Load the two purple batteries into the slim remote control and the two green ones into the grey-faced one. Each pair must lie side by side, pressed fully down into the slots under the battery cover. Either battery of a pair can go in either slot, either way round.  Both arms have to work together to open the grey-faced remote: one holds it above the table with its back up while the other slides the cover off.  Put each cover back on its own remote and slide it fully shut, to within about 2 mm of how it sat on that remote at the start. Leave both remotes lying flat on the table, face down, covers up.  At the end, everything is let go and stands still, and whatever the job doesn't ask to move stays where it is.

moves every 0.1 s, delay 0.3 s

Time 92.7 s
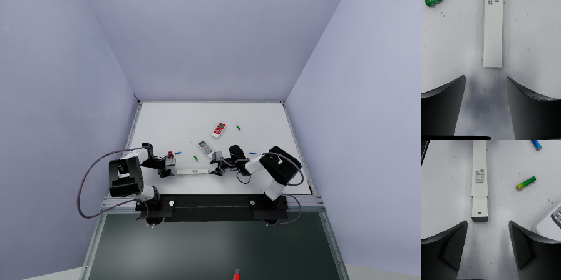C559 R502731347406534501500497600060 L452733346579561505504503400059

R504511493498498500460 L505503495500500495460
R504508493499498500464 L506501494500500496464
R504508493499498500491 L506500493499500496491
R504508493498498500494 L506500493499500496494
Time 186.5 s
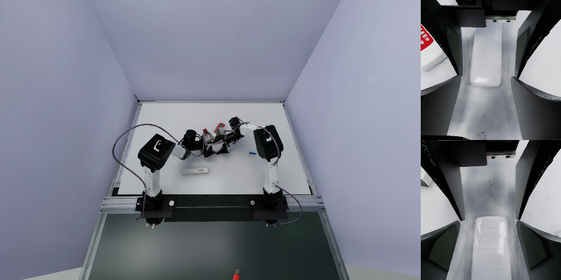C559 R510731382411536473473503596082 L511729384590533529531501405074

R523478508 L486476494499502500500
R525495507501502498500 L486494492497503501500
R525503507500503497500 L486502492497503502500
R523504509501503497500 L487501491498503502500
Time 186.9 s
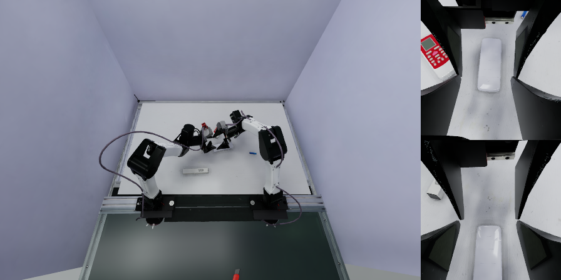C559 R510717383410533473471499596082 L510714385590530531531504405074

R521506510501502497500 L487499490499503501500
R521507511501502497500 L487498489
R520509510501502497500 L487498489
R518511508500503496500 L489499490
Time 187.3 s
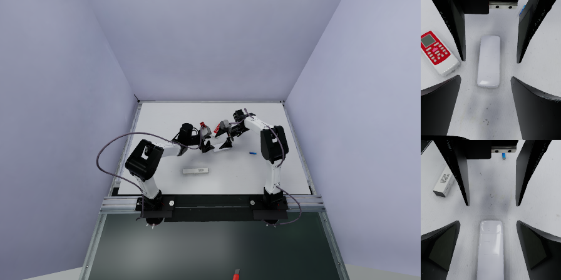C559 R513715383410533473471500596082 L508714384590531530531501405074

R516511507500503496500 L491499491
R513511507500502496500 L492499491
R513511507500502496500 L493500491
R513511507500503496500 L493500491
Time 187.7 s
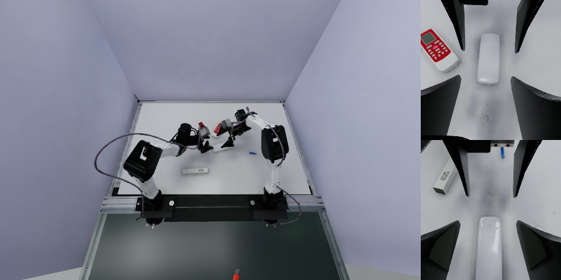C559 R515714384409533473471498596082 L506714384590531529530501405074

R513511508500503496500 L493499492
R512510507500502496500 L495498493
R509510505500502497500 L497498496
R505508502500500497500 L499501497
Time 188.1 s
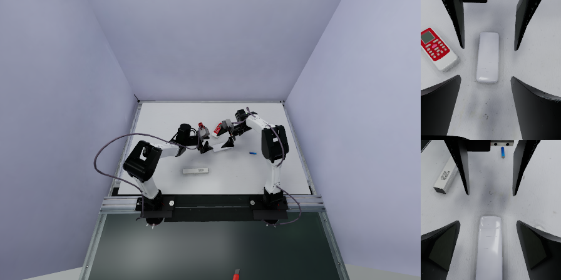C559 R516714384409533473471498596082 L505714383591531529530501405074

R502503500 L499503498
L499503500
hold
hold
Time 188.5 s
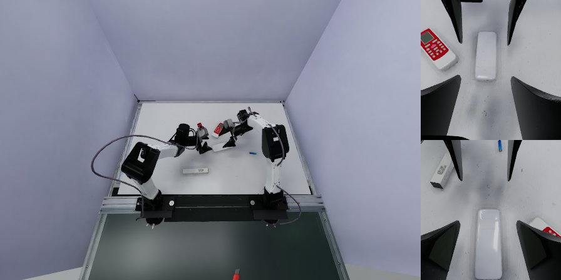C559 R518717386409534475473499596082 L505713381591531527528502404074

hold
hold
hold
hold
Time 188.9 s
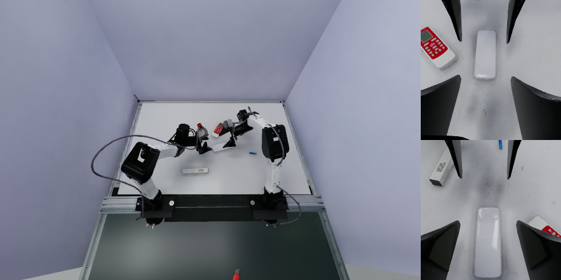C559 R519717386410535475473499596082 L504714381591532527528501404074

hold
hold
hold
hold
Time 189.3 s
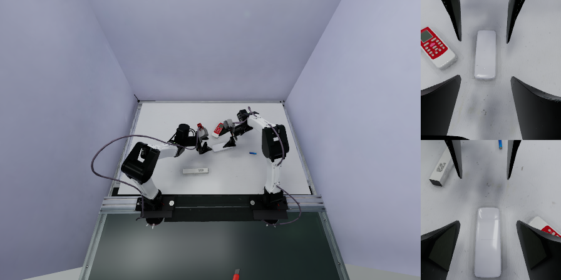C559 R519717386410535475473499596082 L504714381591532527528501404074

hold
hold
hold
hold
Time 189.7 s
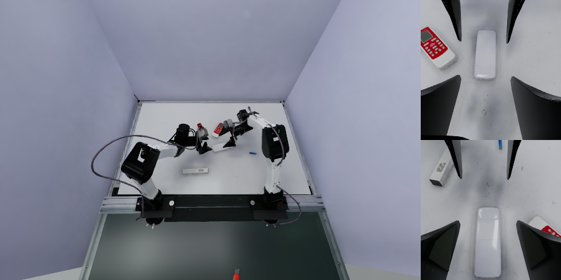C559 R519717386410535475473499596082 L504714381591532527528501404074

hold
hold
hold
hold
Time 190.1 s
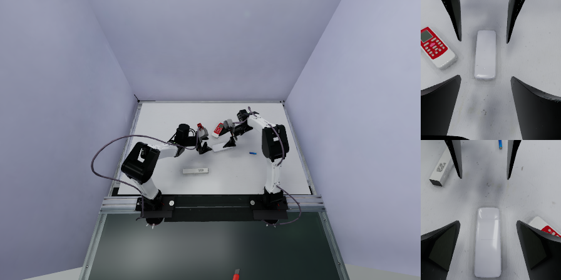C559 R519717386410535475473499596082 L504714381591532527528501404074

done
